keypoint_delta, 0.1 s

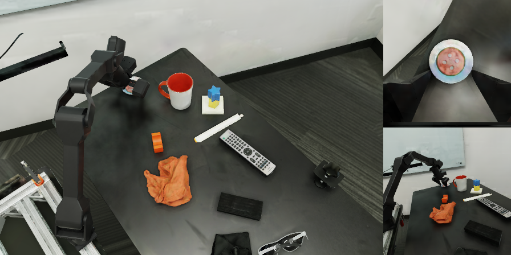R -231 917 759, 13 94 31, 91 1 -41, 85. Camera 936, 0 84 54, 100 0 0

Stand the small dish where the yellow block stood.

R501503504514500495487500507
